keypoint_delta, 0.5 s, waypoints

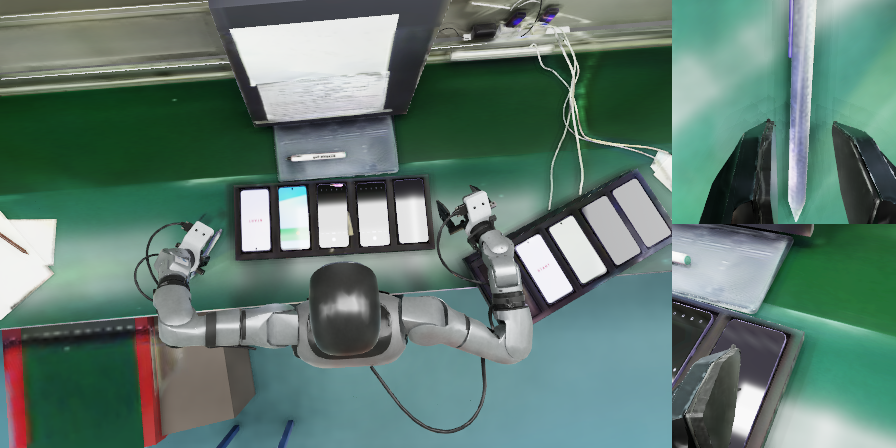R 278 1109 238, -36 51 79, 91 0 41, 79. L -333 1231 111, 12 98 18, 87 -2 -49, 26. Camera 1257, 0 99 15, 100 0 0

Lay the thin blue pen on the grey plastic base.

R500500500496500498504500502 L502517503500499505508500500
